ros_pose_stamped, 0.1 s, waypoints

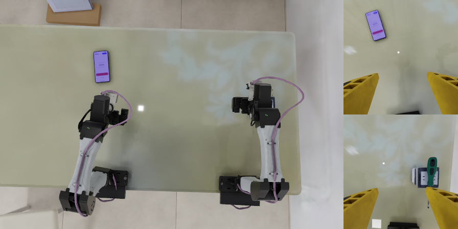R 351 -290 210, 36 3 -93, 5 -100 -1, 93. L 296 274 182, 44 -6 -90, -13 -99 0, 94. Camera 133 14 1422, 12 1 -99, 5 -100 0
right_pose: {position: {x: 0.3507, y: -0.2905, z: 0.2096}, orientation: {x: -0.983, y: -0.026, z: -0.182, w: 0.011}}
right_gripper: {position: 0.0932}
left_pose: {position: {x: 0.2956, y: 0.2739, z: 0.1824}, orientation: {x: 0.972, y: -0.062, z: 0.225, w: 0.016}}
left_gripper: {position: 0.0940}

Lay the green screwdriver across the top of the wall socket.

right_pose: {position: {x: 0.3418, y: -0.2895, z: 0.1975}, orientation: {x: -0.988, y: -0.022, z: -0.153, w: -0.001}}
right_gripper: {position: 0.0942}
left_pose: {position: {x: 0.2955, y: 0.2741, z: 0.1825}, orientation: {x: 0.972, y: -0.061, z: 0.226, w: 0.012}}
left_gripper: {position: 0.0944}
